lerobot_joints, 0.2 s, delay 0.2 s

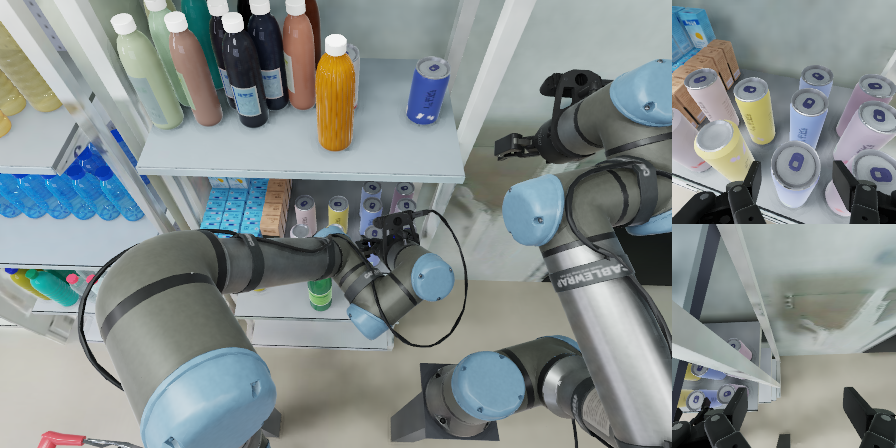R joints -74 -54 -111 -78 84 16, 373 -341 426, 49 1 -87, -2 -100 -2, 88. L joints -142 -99 -126 -27 132 -63, 348 -87 157, 70 22 -68, 30 -95 0, 69. Camera -139 4 983, 53 1 -85, 3 -100 1
{"right_j1.pos": -73.8, "right_j2.pos": -54.0, "right_j3.pos": -111.2, "right_j4.pos": -77.5, "right_j5.pos": 83.9, "right_j6.pos": 16.0, "right_grip.pos": 100, "left_j1.pos": -141.9, "left_j2.pos": -99.3, "left_j3.pos": -125.9, "left_j4.pos": -26.6, "left_j5.pos": 132.4, "left_j6.pos": -63.1, "left_grip.pos": 79}

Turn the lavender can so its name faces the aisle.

{"right_j1.pos": -73.8, "right_j2.pos": -54.0, "right_j3.pos": -111.2, "right_j4.pos": -77.5, "right_j5.pos": 83.9, "right_j6.pos": 16.0, "right_grip.pos": 100, "left_j1.pos": -140.7, "left_j2.pos": -104.0, "left_j3.pos": -127.5, "left_j4.pos": -18.0, "left_j5.pos": 133.9, "left_j6.pos": -60.7, "left_grip.pos": 72}
